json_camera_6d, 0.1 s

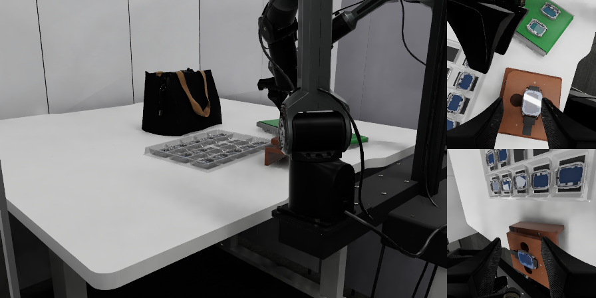R 158 -113 1069, -47 84 -27, 52 51 68, 50. L 168 -98 986, 26 71 65, 91 5 -42, 46. Camera 302, 0 -96 -27
{"right": {"position": [0.158, -0.113, 1.069], "rotation": [-0.713, -0.183, 0.677, 0.519, 0.513, 0.684], "gripper": 0.050}, "left": {"position": [0.168, -0.098, 0.986], "rotation": [0.329, -0.698, 0.636, 0.908, 0.049, -0.416], "gripper": 0.046}}

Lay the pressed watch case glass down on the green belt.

{"right": {"position": [0.153, -0.117, 1.069], "rotation": [-0.430, 0.100, 0.897, 0.718, 0.640, 0.273], "gripper": 0.050}, "left": {"position": [0.192, -0.075, 0.988], "rotation": [0.481, -0.676, 0.559, 0.836, 0.162, -0.523], "gripper": 0.046}}
